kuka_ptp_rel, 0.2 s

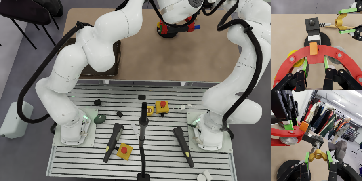R joints -20 47 15 -76 70 79 -150, 671 -249 195, -17 99 0, 85 15 50, 45. L joints -50 38 -8 -63 39 113 -73, 556 -184 203, 54 8 -84, 15 -99 0, 40. Camera -313 9 1073, 41 2 -91, 4 -100 -1

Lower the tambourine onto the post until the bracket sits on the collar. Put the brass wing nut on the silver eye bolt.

R: PTP_REL {A1 0.13, A2 -0.26, A3 0.02, A4 -0.33, A5 0.14, A6 0.15, A7 -0.10}
R: GRIP(4.5)
L: PTP_REL {A1 0.02, A2 0.02, A3 -0.12, A4 0.14, A5 0.08, A6 -0.15, A7 0.02}
L: GRIP(0.3)
